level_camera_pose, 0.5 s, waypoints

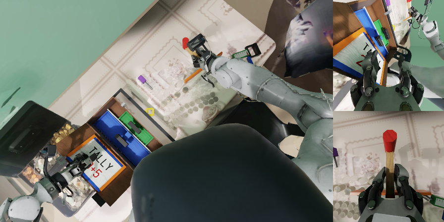R 126 974 404, -46 69 56, 78 1 62, 21. L -274 850 -34, 59 56 58, 61 -78 14, 51. Camera 1054, 0 99 16, 100 0 0
R532744351454569556578501562021 L431713241559556558561422514051

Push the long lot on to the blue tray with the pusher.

R515739327444561556571500571000 L448714264558561554577437489052
